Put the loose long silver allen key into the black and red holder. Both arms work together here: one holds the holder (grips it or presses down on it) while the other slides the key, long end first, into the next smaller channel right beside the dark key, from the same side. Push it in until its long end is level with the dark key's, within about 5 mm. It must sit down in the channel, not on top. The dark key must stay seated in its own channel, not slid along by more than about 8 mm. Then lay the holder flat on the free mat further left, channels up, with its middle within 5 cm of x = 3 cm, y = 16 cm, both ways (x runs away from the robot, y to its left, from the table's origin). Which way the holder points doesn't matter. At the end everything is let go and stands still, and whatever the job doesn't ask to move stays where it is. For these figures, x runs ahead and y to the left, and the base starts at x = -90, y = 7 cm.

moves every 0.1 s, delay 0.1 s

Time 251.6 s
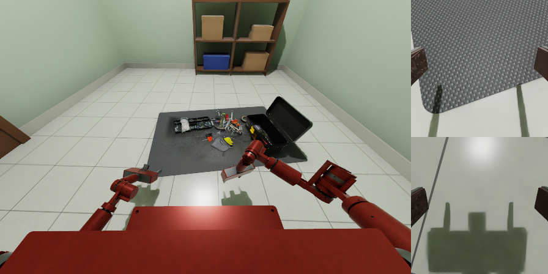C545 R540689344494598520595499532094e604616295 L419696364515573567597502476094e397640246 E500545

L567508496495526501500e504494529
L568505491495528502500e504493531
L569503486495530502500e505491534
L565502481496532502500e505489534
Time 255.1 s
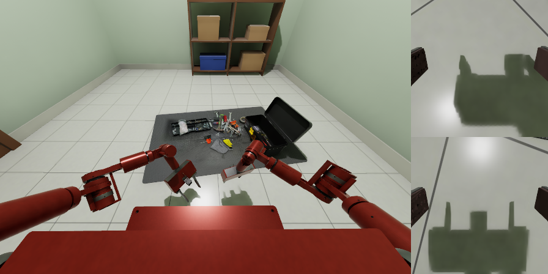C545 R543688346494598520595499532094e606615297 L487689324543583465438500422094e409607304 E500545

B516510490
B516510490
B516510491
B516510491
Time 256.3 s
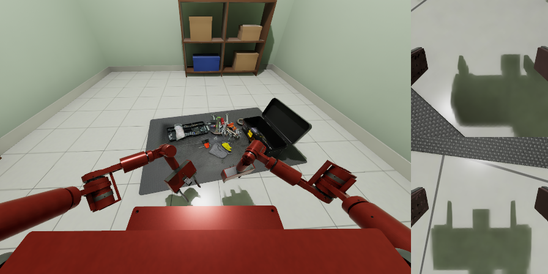C545 R540685345494598520595499532094e603611297 L484686323543583465438500422094e407603303 E500545

B516510490
B516510491
B516511491
B516511491
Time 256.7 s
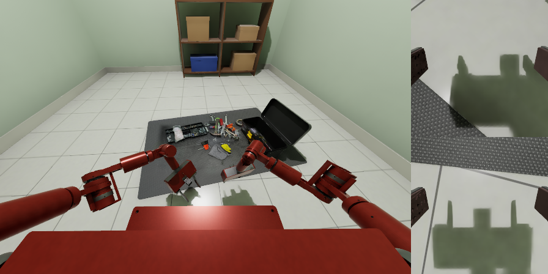C545 R540685346494598520595499532094e603611297 L484685324543583465438500422094e406603303 E500545

B516510491
B516510490
B516510490
B516510490
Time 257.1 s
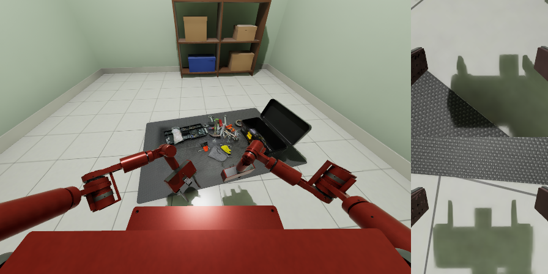C545 R540688347494598520595499532094e604615298 L484689325543583465438500422094e407607304 E500545

B517510491
B517510491
B517510491
B516511491
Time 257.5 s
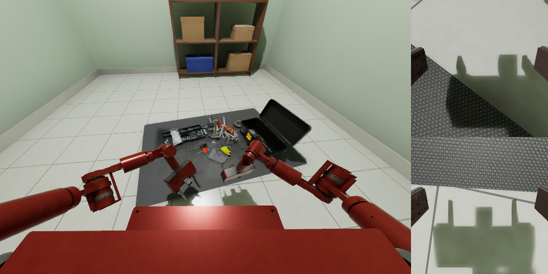C544 R538683347494598520595499531094e601610298 L482684326543583465437500422094e405601306 E500545

B516511491
B516510491
B516510491
B516510490
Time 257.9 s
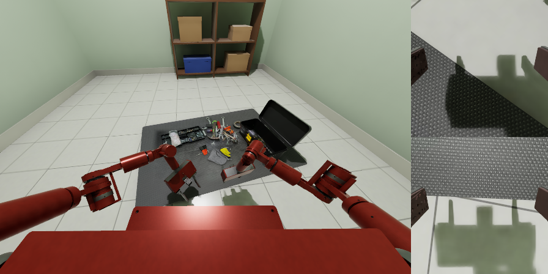C545 R540681342494598520595499532094e603608294 L484682320543583465438500422094e407600300 E500545

B516510490
B516510491
B516510491
B516510491
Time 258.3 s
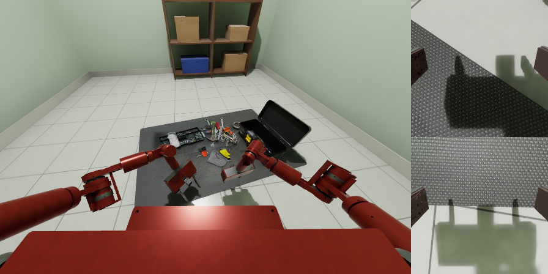C545 R540686346493598520594499533094e604613298 L485687323544583466439500421094e408604301 E500545

B516511491
B516511491
B516511491
B516510491
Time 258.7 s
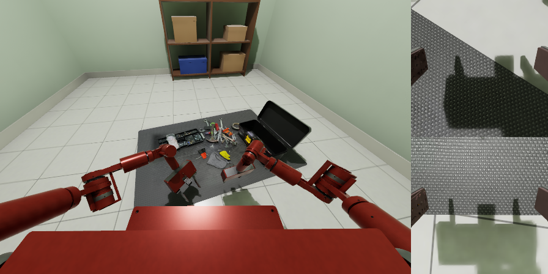C544 R545687347494598520595499532094e609613298 L489688325543583465438500422094e412605304 E500545

B516510490
B516510490
B516510490
B516510491
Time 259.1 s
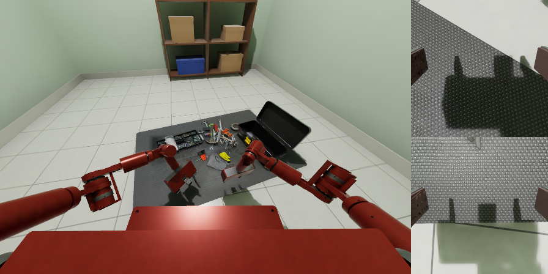C545 R540685346494598520594499533094e604612298 L484686324544583466438500421094e407604302 E500545

B516510491
B516510491
B516511491
B516511491
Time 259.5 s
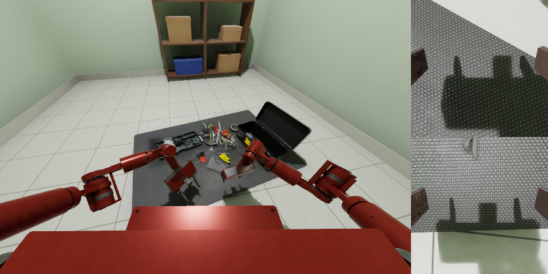C545 R537686347494598520595499532094e600612298 L481687325543583465438500422094e404604304 E500545

B516511491
B516510491
B516510490
B516510490
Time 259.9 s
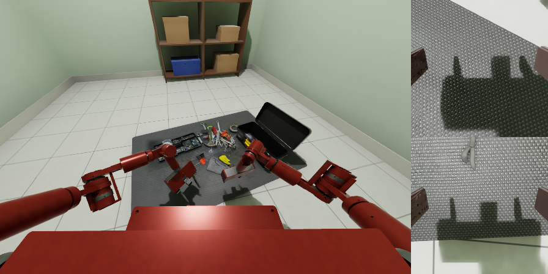C545 R539691349494598520595499532094e602617300 L483691327543583465438500422094e406609306 E500545

B516510491
B516510491
B516510491
B516511491
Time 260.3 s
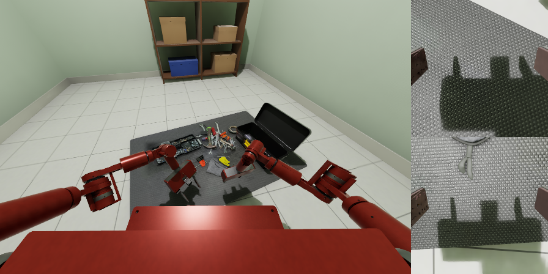C544 R538686346494598520595499532094e601612297 L482686324543583465438500422094e405604303 E500545

B516511491
B516511491
B516510490
B516510490
